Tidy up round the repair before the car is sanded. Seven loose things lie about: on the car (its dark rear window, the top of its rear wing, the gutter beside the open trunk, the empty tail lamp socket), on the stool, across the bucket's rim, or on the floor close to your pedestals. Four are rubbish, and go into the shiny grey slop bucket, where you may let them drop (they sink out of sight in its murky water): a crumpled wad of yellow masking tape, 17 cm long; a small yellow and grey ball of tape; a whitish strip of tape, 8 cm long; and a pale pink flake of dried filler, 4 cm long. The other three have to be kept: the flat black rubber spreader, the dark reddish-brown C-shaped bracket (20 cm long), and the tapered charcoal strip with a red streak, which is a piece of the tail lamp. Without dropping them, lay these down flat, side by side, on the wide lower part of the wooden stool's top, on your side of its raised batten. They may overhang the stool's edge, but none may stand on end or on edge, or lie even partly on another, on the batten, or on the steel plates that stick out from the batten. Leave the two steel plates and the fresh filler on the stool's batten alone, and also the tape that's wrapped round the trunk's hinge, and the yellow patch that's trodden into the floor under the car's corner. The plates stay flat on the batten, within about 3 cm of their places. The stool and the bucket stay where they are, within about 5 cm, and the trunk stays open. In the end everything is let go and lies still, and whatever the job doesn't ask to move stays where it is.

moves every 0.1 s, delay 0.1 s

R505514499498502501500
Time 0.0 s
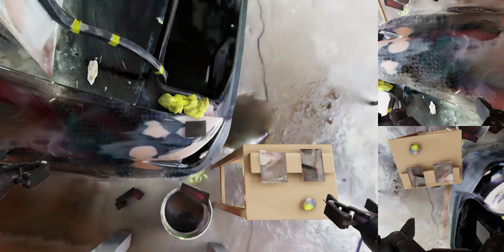C577 R599663248506589546401500514087 L421661274507587549401501513087

R511528497496504501500
R520550496493506502500
R524559495492507503500
R528570494490509504495
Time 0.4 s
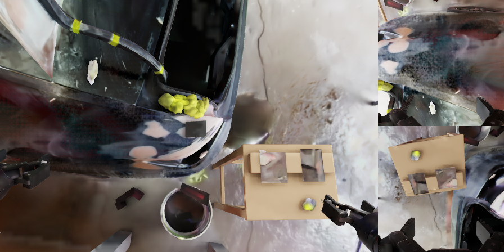C577 R605678247507592539402499519087 L421661274507587549401501513087

R529573493490510504495
R530576493489510504493
R530577493489510504500
R530575493489510504495
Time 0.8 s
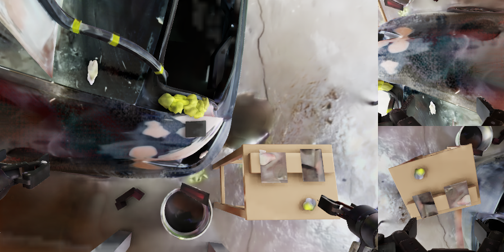C577 R615704245506596526405497531080 L421661274507587549401501513087

R529575492490510503500
R529575492490510503500
R529576492489510504500
R529576493489510504500
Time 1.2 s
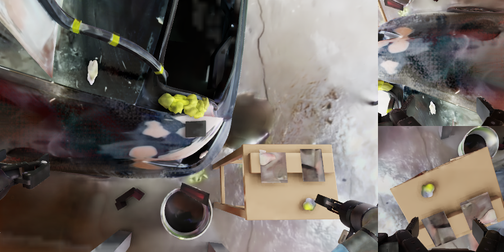C577 R626731242504599513410498543077 L421661274507587549401501513087

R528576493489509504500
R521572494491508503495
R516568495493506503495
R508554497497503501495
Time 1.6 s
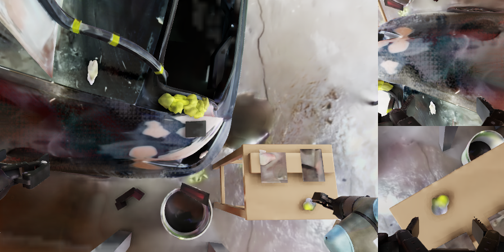C577 R634754240501600502414499552075 L421661274507587549401501513087

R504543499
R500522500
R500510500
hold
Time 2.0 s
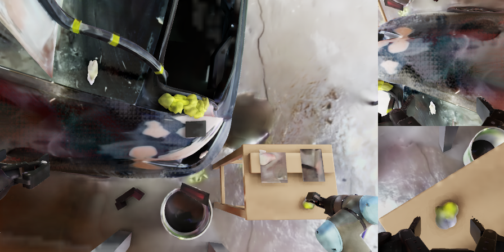C577 R635768239500600501415500553072 L421661274507587549401501513087

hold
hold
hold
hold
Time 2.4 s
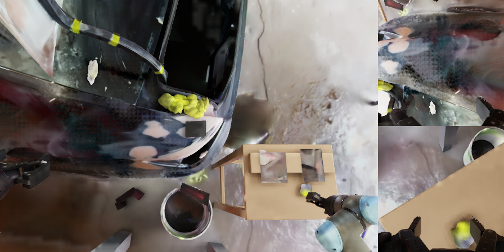C577 R635768239500600501415500553072 L421661274507587549401501513087

hold
R497500512500490500500
R495499524500479500500
R493500535500470500500
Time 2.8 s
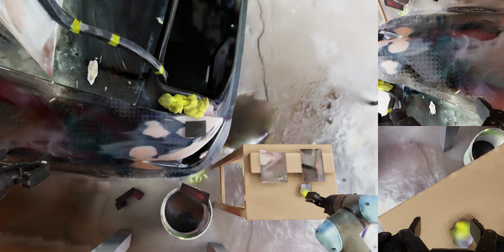C577 R635768241500600500412500548072 L421661274507587549401501513087

R493502536500469500500
R495512527500477500500
R497520516500486500500
R499526505500496500500
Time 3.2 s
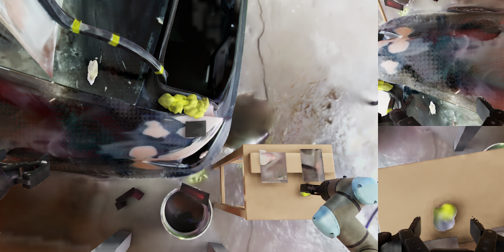C577 R633770252500600500401500516072 L421661274507587549401501513087

R499526503
R499525500
R500524500
R500516500500500500460
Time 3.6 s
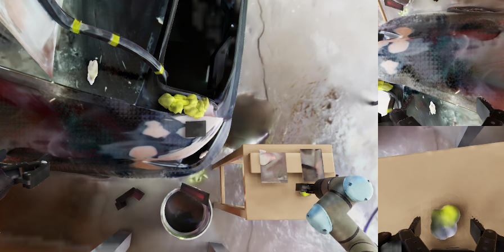C577 R633779253500600500401500514072 L421661274507587549401501513087

R500508500500500500460
R500501500500500500460
R500500500500500500460
R500500500500500500460
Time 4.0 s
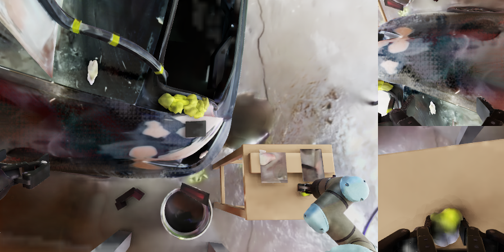C577 R633782253500600500401500514038 L421661274507587549401501513087

R500500500500500500465
R500492499500500500465
R500484499500500500465
R498473495
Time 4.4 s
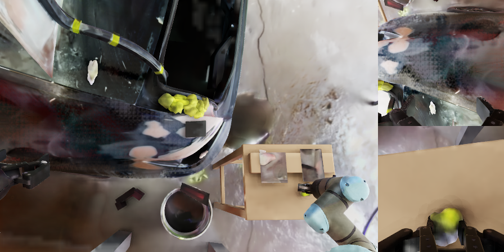C577 R632781253500600500401500514035 L421661274507587549401501513087

R497468492
R496468489
R495473490
R497485494
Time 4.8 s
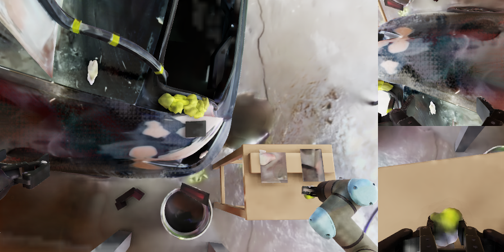C577 R631771251500600500401500514035 L421661274507587549401501513087

R499493497
hold
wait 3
R492488495
R485477490
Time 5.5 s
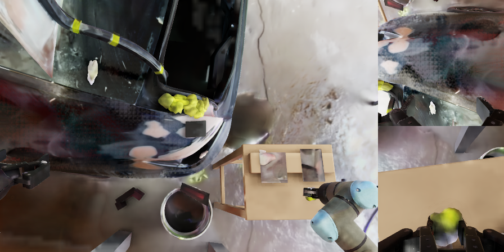C577 R630767249500600500401500514035 L421661274507587549401501513087

R462475483
R445484480500499500490
R427495478
R425500478
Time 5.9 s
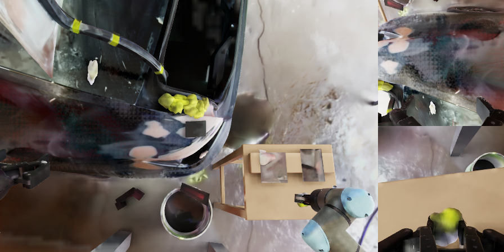C577 R616761244500600500401500513035 L421661274507587549401501513087

R421506478500499500490
R423509479
R423515479500498500490
R424517479
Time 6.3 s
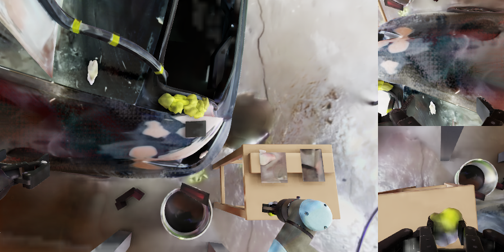C577 R588763236500600500401500512035 L421661274507587549401501513087

R424522478
R426524479500499500490
R427529479
R428531479500498500490
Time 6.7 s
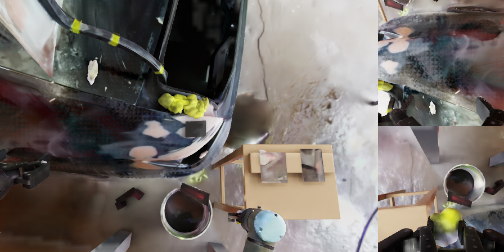C577 R561771229500600500401500510035 L421661274507587549401501513087

R432540479
R437546480
R447558483500499500490
R454564485
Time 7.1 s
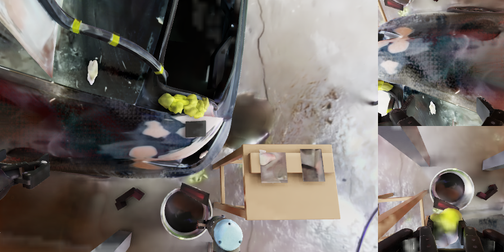C577 R537785222500600500400500509035 L421661274507587549401501513087

R465573488500498500490
R471575490
R480579493
R484580494500499500490
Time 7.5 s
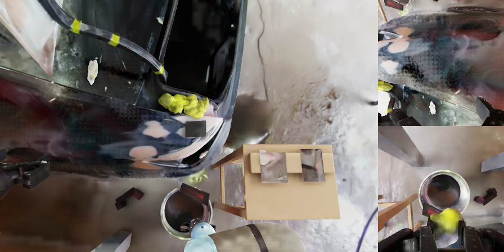C577 R524811218500600500400500507035 L421661274507587549401501513087

R491582495
R494581496
R498575498500499500490
R499568498
